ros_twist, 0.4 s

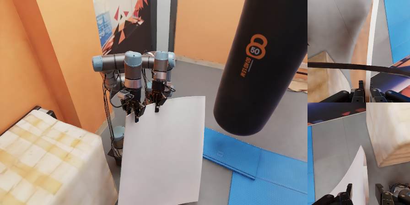R 248 -492 839, 6 -27 -96, -98 19 -11, 45. L 308 -334 780, 12 -55 -82, 88 -33 35, 8. Camera 614 -1097 1570, -29 69 -67, 92 39 0

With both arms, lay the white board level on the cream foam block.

right_twist: {linear: {x: 0.000, y: -0.001, z: -0.001}, angular: {x: 0.00, y: 0.00, z: 0.00}}
right_gripper: {position: 0.041}
left_twist: {linear: {x: 0.000, y: 0.000, z: 0.000}, angular: {x: 0.00, y: 0.00, z: 0.00}}
left_gripper: {position: 0.000}
